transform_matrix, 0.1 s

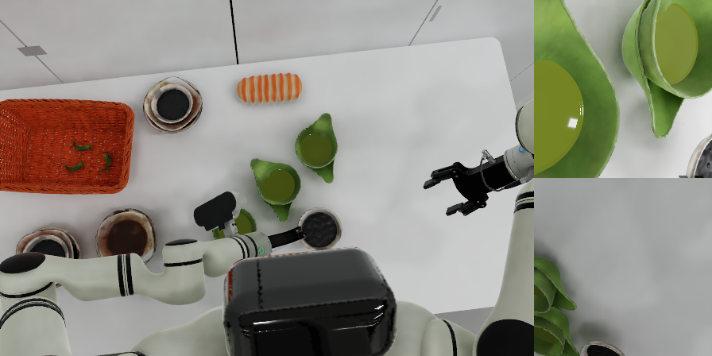R 219 -319 177, -16 60 -79, -74 -59 -30, 59. L 184 -61 63, 16 -60 -78, 21 -76 62, 6. Camera 98 12 1032, 21 -2 -98, -10 -99 0
right matrix: 0.649 -0.745 -0.156 0.219 -0.540 -0.595 0.595 -0.319 -0.536 -0.302 -0.788 0.177; gripper: 0.059
left matrix: 0.965 0.211 0.156 0.184 0.262 -0.755 -0.600 -0.061 -0.008 0.620 -0.784 0.063; gripper: 0.006

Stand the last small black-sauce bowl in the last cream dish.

right matrix: 0.648 -0.746 -0.157 0.219 -0.541 -0.595 0.595 -0.319 -0.537 -0.300 -0.788 0.177; gripper: 0.060
left matrix: 0.952 0.239 0.189 0.187 0.305 -0.752 -0.585 -0.011 0.002 0.615 -0.789 0.089; gripper: 0.000
